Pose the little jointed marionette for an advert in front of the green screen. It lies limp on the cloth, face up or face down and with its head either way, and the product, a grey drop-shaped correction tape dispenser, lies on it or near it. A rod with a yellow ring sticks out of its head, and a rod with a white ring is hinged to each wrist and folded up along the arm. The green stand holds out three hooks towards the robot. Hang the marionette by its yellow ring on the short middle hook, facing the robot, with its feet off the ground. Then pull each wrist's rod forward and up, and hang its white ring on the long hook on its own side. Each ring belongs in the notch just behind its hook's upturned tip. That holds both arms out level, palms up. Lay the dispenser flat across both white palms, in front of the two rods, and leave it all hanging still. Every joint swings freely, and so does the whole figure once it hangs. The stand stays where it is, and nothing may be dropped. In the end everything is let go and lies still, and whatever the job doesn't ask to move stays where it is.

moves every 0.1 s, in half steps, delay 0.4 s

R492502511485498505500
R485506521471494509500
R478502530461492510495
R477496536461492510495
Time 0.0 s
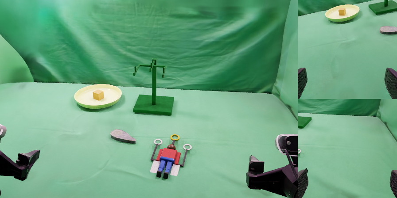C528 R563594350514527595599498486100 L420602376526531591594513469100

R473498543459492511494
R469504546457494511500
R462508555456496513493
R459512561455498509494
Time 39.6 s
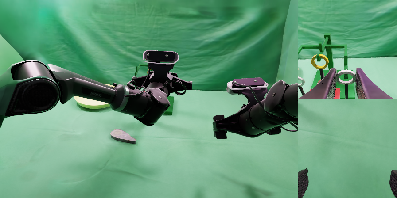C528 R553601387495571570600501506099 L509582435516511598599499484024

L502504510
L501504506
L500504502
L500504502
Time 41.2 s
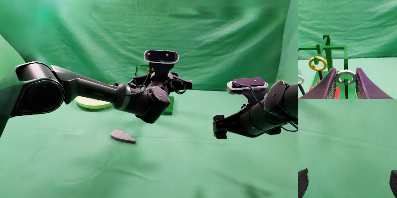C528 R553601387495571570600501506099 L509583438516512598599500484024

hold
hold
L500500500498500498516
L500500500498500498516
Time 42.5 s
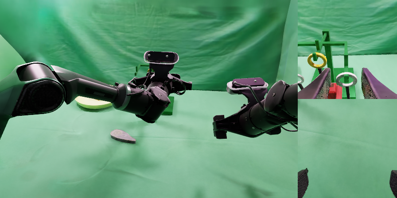C528 R553601387495571570600501506099 L509585438516515598599499484039

L427508500490498502500
L440508506492500501500
L448508515494500499500
L458508517494502499500
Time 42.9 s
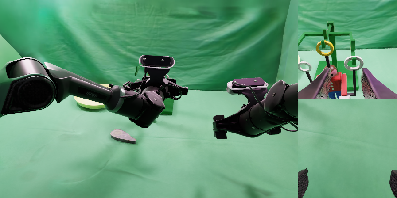C528 R553601387495571570600501506099 L506587434516518597599500483039

L464508518
L474504512
L482502513
L488500512
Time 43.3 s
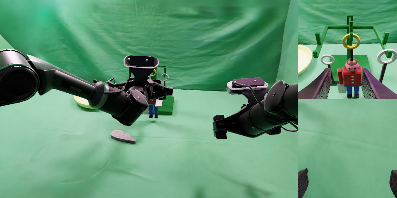C528 R553601387495571570600501506099 L495589435514524596599499485039

L490500512
L488502514
L488504512
L490506512
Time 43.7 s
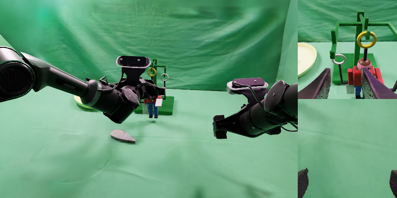C528 R553601387495571570600501506099 L490591438515525596599499485039

L492508511
L493508507
L496508503
L500508500
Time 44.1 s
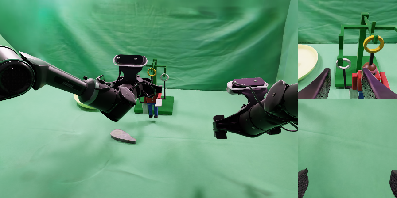C528 R553601387495571570600501506099 L488591441515525596599498485039

L500508498
L500508498
L500508498
L500508498
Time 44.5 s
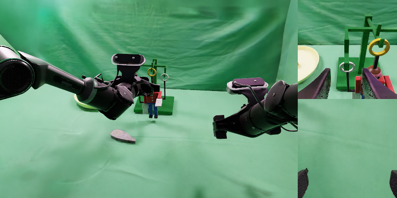C528 R553601387495571570600501506099 L487591442515524596599497485039

L500506498
hold
hold
hold
hold
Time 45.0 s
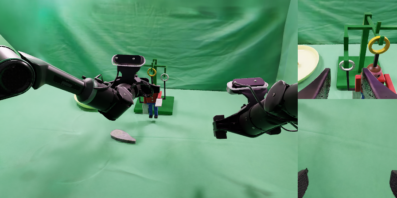C528 R553601387495571570600501506099 L487591442516525596599498484039

L504504514500500498500
L506508523499500494500
L507508529499500492500
L508502527499500492500
L508498523
L507496521
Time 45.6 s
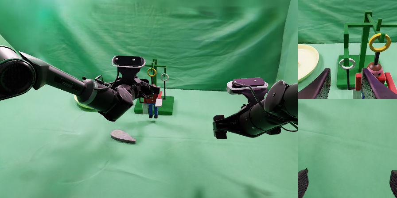C528 R553601387495571570600501506099 L487593442516525595599498484039

L507494519
L505494517
L505494515
L504492514
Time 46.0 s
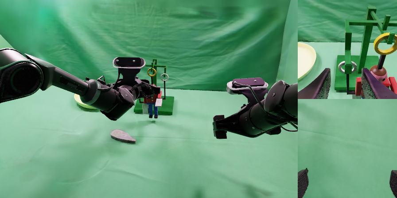C528 R553601387495571570600501506099 L488595446516526595599496484039

L504492510
L503490508
L503490506
L503490504
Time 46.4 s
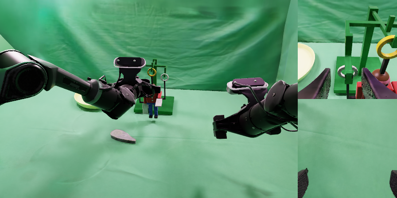C528 R553601387495571570600501506099 L489596449516527595599495484039

L503490504502500500495
L503490504502500500495
L502492502502500500492
L502496500502500500492
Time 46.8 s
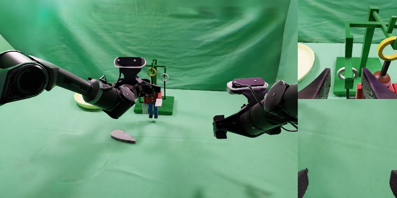C528 R553601387495571570600501506099 L489596449516527595599495484039

L500498500500500500492
L500498500500500500492
L500500500500500500492
L500500500500500500492
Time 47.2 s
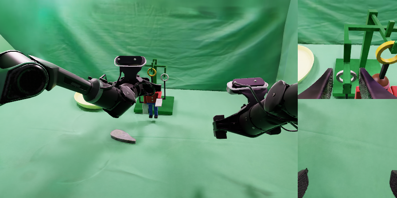C528 R553601387495571570600501506099 L489595450517526595599495484031

L500500500500500500495
L500500500500500500495
L500500500500500500506
hold
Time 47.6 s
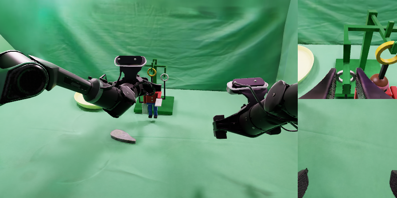C528 R553601387495571570600501506099 L489595450517526595599495484024

hold
hold
L499496494492500501500
L498492488486500502500
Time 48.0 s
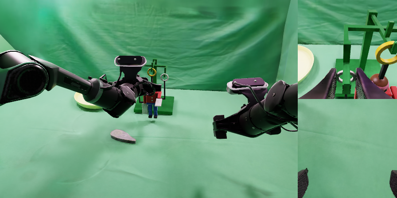C528 R553601387495571570600501506099 L489595450517526595599495484024

L496492478480500503500
L496492472478500504500
L492488465488500500500
L491486459498500498500
L490480453512500498500
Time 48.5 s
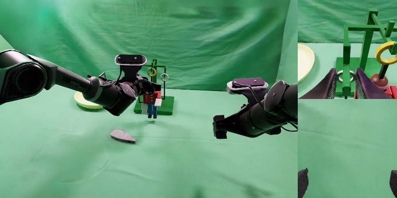C528 R553601387495571570600501506099 L489595449516530594599496484024

L488474449524498498500
L488464453528498499500
L489456459528498499500
L490448473520498497500
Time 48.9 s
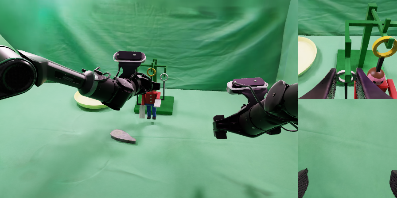C528 R553601387495571570600501506099 L488594444516536592599496485024

L491446481512498496500
L494454489506500497500
L495464495
L496478501
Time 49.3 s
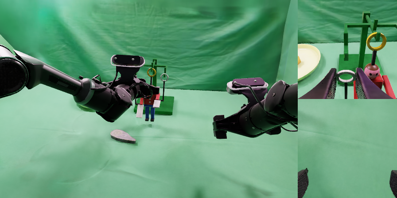C528 R553601387495571570600501506099 L487590438515524596599500484024

L497490507
L499494506
L498496502
hold
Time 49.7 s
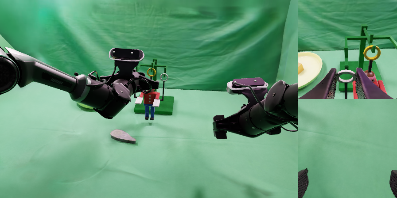C528 R553601387495571570600501506099 L486584437516520597599500484024

hold
hold
L501498504
L501500508
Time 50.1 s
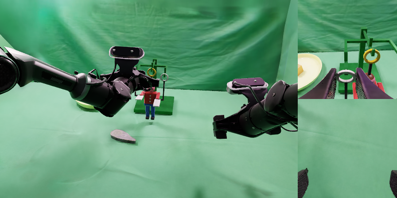C528 R553601387495571570600501506099 L487583437516520597599500484024

L502500510
L502502512
L502504512
L502504514
L503504516
L503504518
L502504514
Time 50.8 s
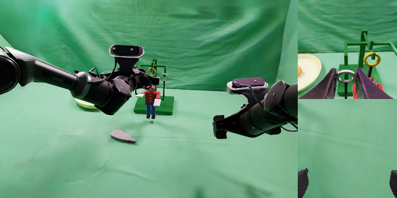C528 R553601387495571570600501506099 L487582439516520597599499484024

L502504510
L503504506
L503504506
L501502504
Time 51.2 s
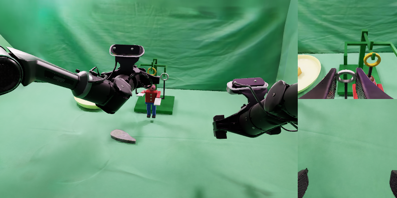C528 R553601387495571570600501506099 L487582440516520597599498484024

L500502502
hold
hold
L501498496
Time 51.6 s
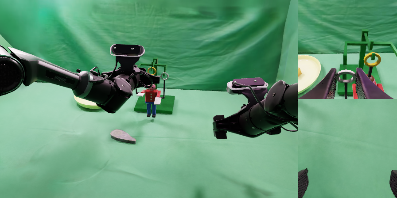C528 R553601387495571570600501506099 L487582441516520597599498484024

L501498496
L500498502
L501500506
L501500504
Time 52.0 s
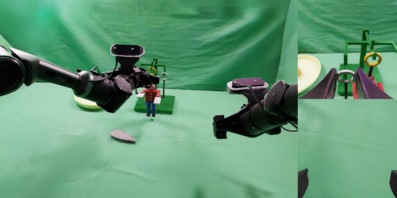C528 R553601387495571570600501506099 L487583442516520597599499484024

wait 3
L501500504
L501500508
L502500510
L502502510
L501508506496504501500
L501514504492506501500
L500512502492504501500
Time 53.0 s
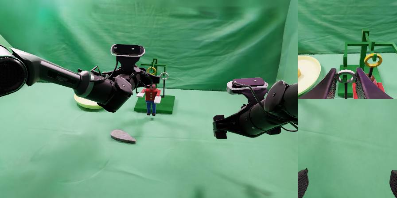C528 R553601387495571570600501506099 L487583443516520597599499484024

L500508500
L500504498
hold
hold
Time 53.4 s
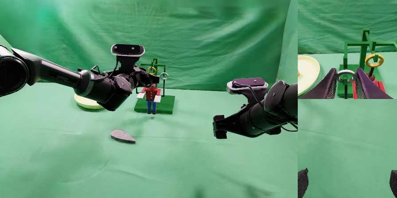C528 R553601387495571570600501506099 L487584444517522596598499483024

hold
hold
hold
hold
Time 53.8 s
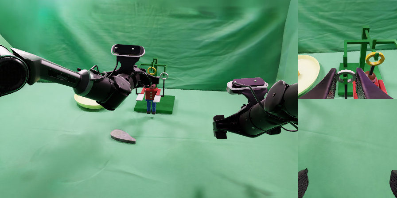C528 R553601387495571570600501506099 L488585444518523596598500482024

hold
hold
L498498500500500500517
L498498500500500500517
